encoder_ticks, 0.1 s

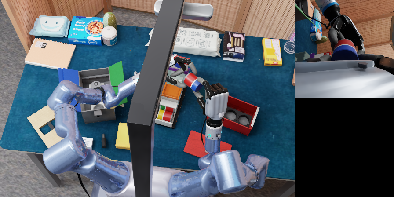R joints 22 -118 28 -68 -119 107 -7, 362 -126 328, 61 79 -2, 18 -11 98, 45, tips -23 73 136, -29 136 135, -29 83 76, -47 87 73, -63 88 64. L joints -62 -97 -20 -68 98 64 -58, 387 -92 327, -60 -80 3, 68 -49 54, 46, tips 33 76 135, 38 141 134, 36 85 76, 53 87 71, 71 91 66. Camera -339 -48 1463, 48 7 -87, 15 -99 0
2295,704,2366,1270,689,3268,1967,45,-23,73,136,-29,136,135,-29,83,76,-47,87,73,-63,88,64,1338,943,1818,1271,3164,2782,1385,46,33,76,135,38,141,134,36,85,76,53,87,71,71,91,66

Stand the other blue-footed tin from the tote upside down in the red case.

2296,703,2365,1272,689,3268,1967,19,-23,73,136,-29,136,135,-29,83,76,-47,87,73,-63,88,64,1341,944,1818,1264,3161,2781,1394,64,33,76,136,38,140,134,36,85,76,53,87,71,71,91,66
